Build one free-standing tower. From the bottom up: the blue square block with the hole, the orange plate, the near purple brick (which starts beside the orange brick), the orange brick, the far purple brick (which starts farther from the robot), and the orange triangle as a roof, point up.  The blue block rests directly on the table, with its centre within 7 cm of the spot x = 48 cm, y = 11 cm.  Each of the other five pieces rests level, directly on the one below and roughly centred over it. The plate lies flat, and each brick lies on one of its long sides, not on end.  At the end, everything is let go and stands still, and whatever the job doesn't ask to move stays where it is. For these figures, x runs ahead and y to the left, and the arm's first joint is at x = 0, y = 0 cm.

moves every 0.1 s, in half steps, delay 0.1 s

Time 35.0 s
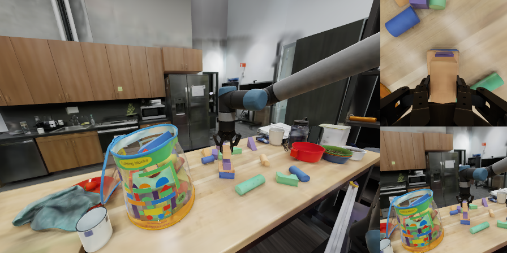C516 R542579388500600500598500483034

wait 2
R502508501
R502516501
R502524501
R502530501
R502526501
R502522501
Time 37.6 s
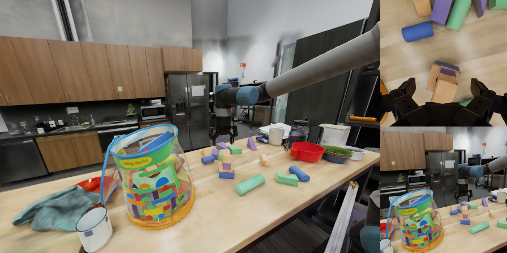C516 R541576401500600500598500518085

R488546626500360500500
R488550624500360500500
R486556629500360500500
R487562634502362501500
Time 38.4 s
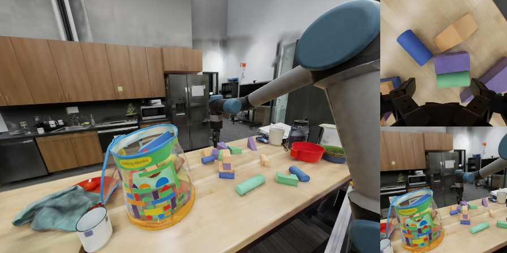C516 R538589430500600500531500595085

R498514523500484500500
R498506512500492500500
R499502508
R498500506
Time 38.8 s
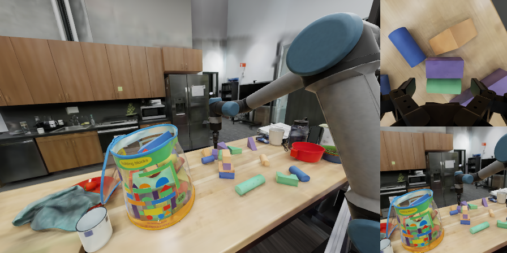C516 R538592434500600499522501598085

R499498504
hold
hold
hold
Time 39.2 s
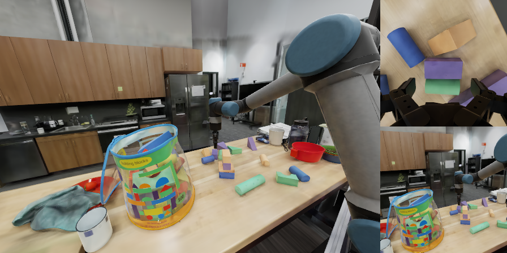C516 R538592434500600500521500598085

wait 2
R500510500
R500520500
R500542500
R501562498
R501574498
R501582496
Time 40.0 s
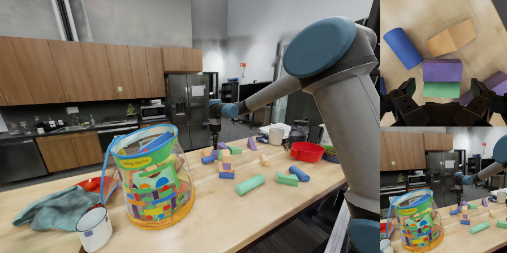C516 R537596435500600500521500598085

R501572496
R501560496
R501544496
R501532496
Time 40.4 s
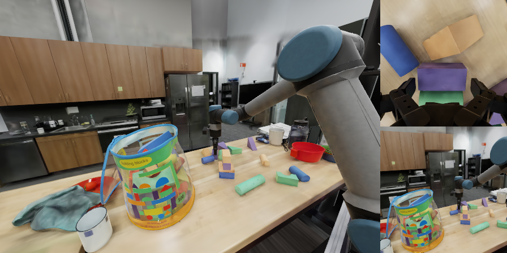C516 R537604435500600500521500598085

R501520496500500500460
R501510496500500500460
R501500496500500500460
R501492498
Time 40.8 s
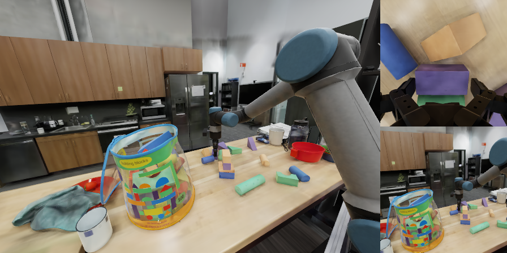C516 R537606434500600500521500598081

R501492498498500499460
R501492498498500499460
R501494498500500500460
R501494498500500500460
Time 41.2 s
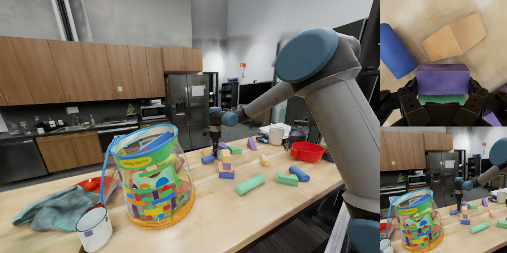C516 R538606434500600500521500598071

R501496498
R501496498
hold
R499482502
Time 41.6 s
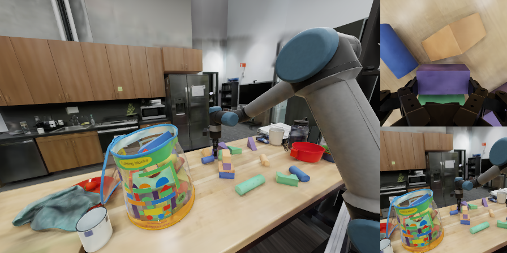C516 R538606434500600500521500598070

R498466506
R500422500
R500380496
R504344467
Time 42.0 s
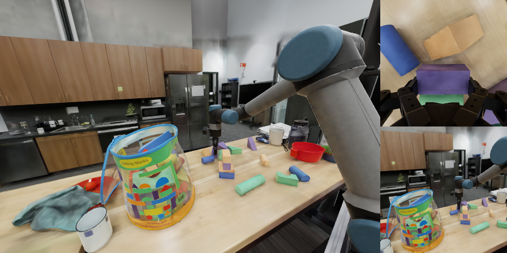C516 R538602434500600500521500598070

R507322441
R512330398500496500490
R515346361
R520378326500494500490
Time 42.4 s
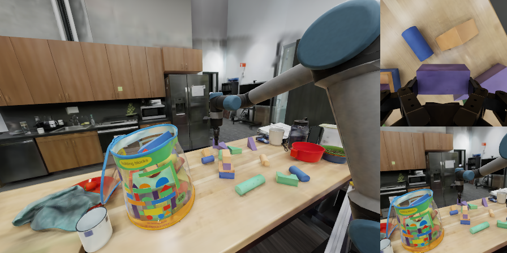C516 R539582428500600500521500598070

R524406302500494500490
R524436298
R525458300
R519486339
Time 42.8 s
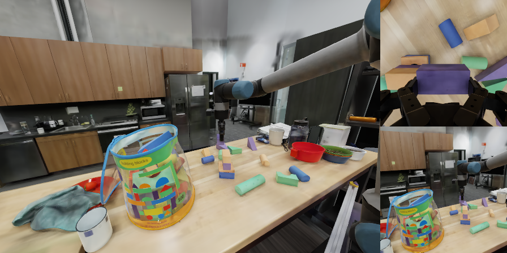C516 R541569407500600500519500598070

R514508375
R508514420
R505514453
R501510475
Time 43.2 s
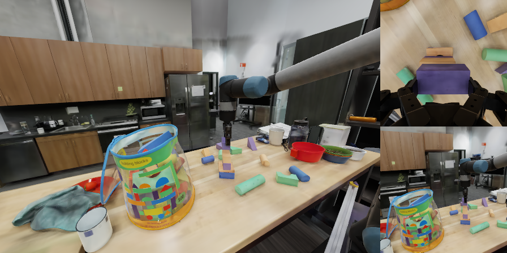C516 R544568390500600500519500598070

R499508487
R498504493
R497504497
R497502497
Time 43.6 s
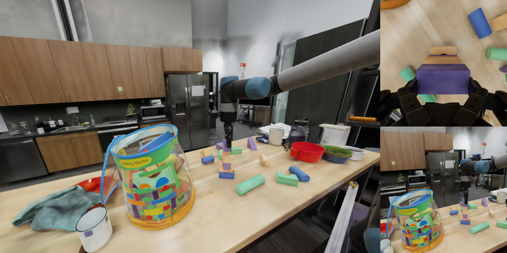C516 R544569388500600500519500598070

hold
hold
hold
hold
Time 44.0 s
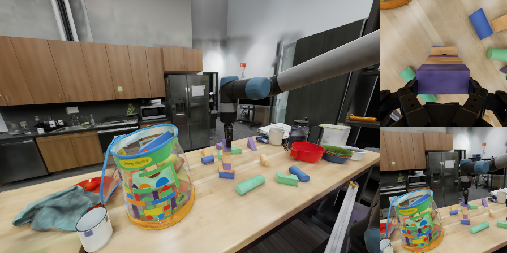C516 R544569388500600500518500598070

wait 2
R501510503
R499520502
R499528502
R501534503
R502530501
R502524501
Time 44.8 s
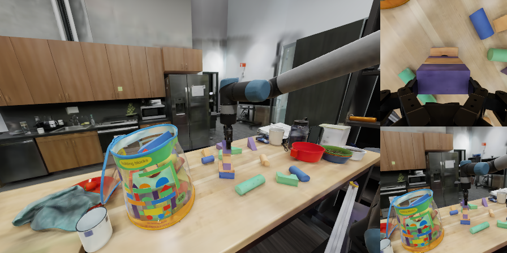C516 R543571388500600500518500598070

R502518501500498500515
R502514501500498500515
R502510501500498500515
R502506501500500500515
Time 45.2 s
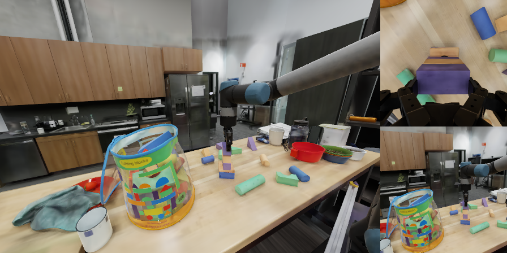C516 R544573388500600500518500598070

R502506501500500500515
R500504500
hold
hold
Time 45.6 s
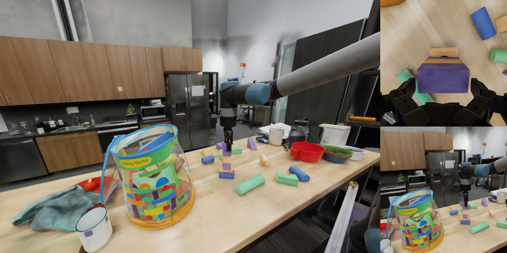C516 R544574388500600500518500598085

R499482502
R500462504
R490442528500508500474
R481426551500516500474
R461450599500544500474
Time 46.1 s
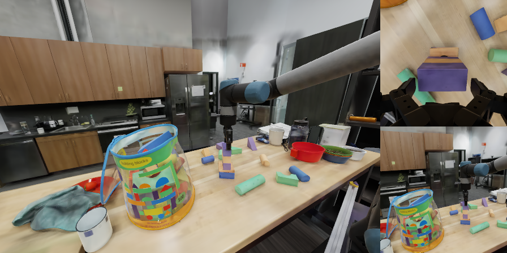C516 R543571389500600500518500598085

R444482639500570500490
R434524666500598500483
R428556682500616500500
R426578688500628500500
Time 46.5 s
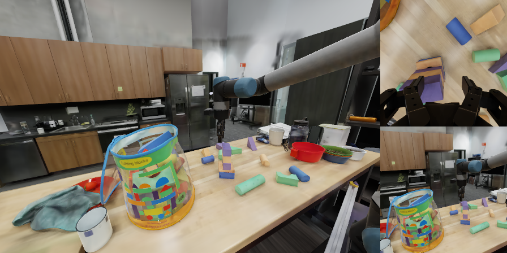C516 R537568403500600500542500591059

R425590692500636500500
R429598687500626500500
R431600681500616500500
R443590647500588500500
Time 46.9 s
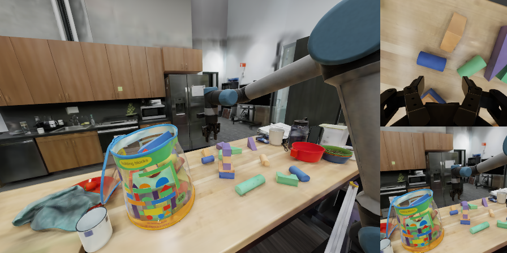C516 R528579425500600499583500556059

R456578614500564500500
R472554575500540500500
R483534545500522500500
R493516525502512501500
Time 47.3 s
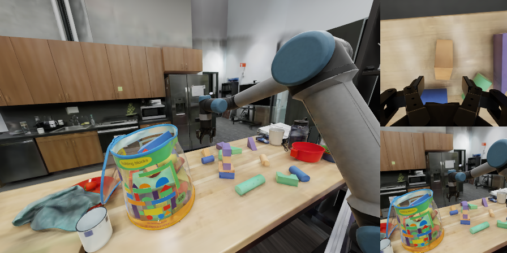C516 R523589440500600499596500529059

R497506514
R499500508
R500498506
R500498504
